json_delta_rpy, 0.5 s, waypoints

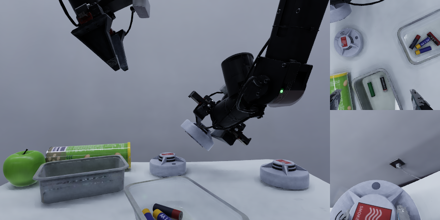R 499 -115 114, 87 32 -37, -2 -73 -68, 44. L 346 67 256, 13 -43 -89, -99 -1 -14, 68. Camera -46 -30 183, 100 3 -4, 3 -100 -2

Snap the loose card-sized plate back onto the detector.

{"right": {"position": {"x": 6.2, "y": -40.2, "z": -18.8}, "rotation": {"roll": -42.0, "pitch": -3.3, "yaw": -0.1}, "grip": 0.00}, "left": {"position": {"x": 0.1, "y": 0.0, "z": 0.1}}}
